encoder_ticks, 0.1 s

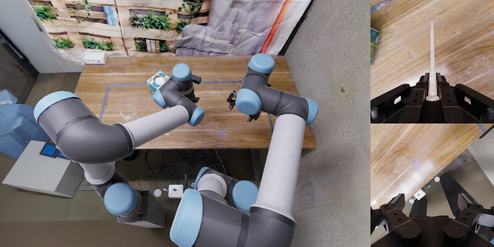R joints -204 -116 116 -88 -90 18, 328 -255 300, -2 1 -100, -68 -73 1, 85. L joints -225 -81 112 -133 -86 -16, 497 -34 165, 19 -11 -98, -47 -88 0, 12. Camera -132 -10 1036, 49 0 -87, -2 -100 -1
-279,729,3367,1041,1022,2258,85,-513,1125,3320,538,1064,1863,12

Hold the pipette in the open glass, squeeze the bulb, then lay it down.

-279,729,3367,1041,1022,2258,85,-495,1117,3283,622,1051,1879,12
